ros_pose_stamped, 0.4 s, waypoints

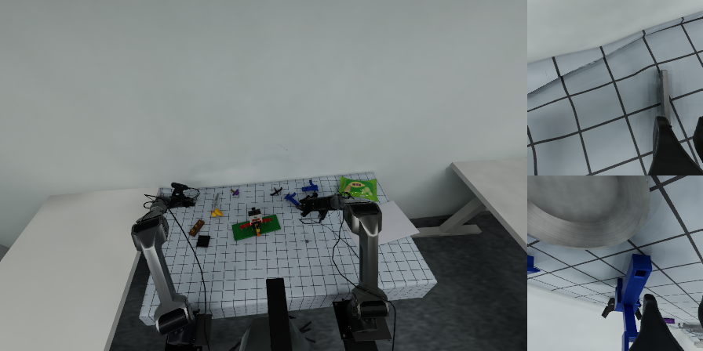R 488 -183 56, 44 54 -72, -80 59 -5, 32. L 562 406 53, 61 -22 -77, -35 -94 0, 22. Camera -113 7 984, 66 -1 -75, -5 -100 -3
right_pose: {position: {x: 0.4878, y: -0.1833, z: 0.0563}, orientation: {x: -0.426, y: 0.823, z: 0.147, w: 0.345}}
right_gripper: {position: 0.0324}
left_pose: {position: {x: 0.5616, y: 0.4057, z: 0.0531}, orientation: {x: 0.925, y: -0.165, z: 0.338, w: 0.059}}
left_gripper: {position: 0.0220}

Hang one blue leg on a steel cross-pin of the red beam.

right_pose: {position: {x: 0.5020, y: -0.1948, z: 0.0513}, orientation: {x: -0.376, y: 0.841, z: 0.158, w: 0.354}}
right_gripper: {position: 0.0332}
left_pose: {position: {x: 0.5613, y: 0.4054, z: 0.0530}, orientation: {x: 0.925, y: -0.166, z: 0.338, w: 0.059}}
left_gripper: {position: 0.0219}
